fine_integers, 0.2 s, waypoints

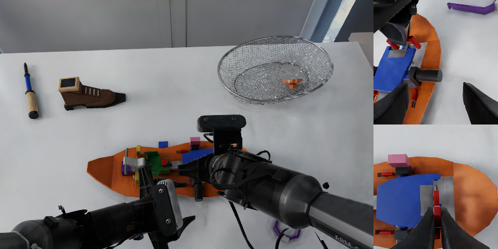R 358 -81 86, 50 0 -86, 1 -100 0, 6. L 288 -6 67, 42 -71 -57, -89 -21 -40, 60. Camera 83 -6 643, 56 -2 -83, -3 -100 0
35765,-8129,8571,-30292,-72,-8192,648,28845,-650,6728,18536,-18077,13121,5980

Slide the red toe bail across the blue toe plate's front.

36463,-8207,8474,-30246,-196,-8191,0,28854,-640,6727,18531,-18069,13106,6016
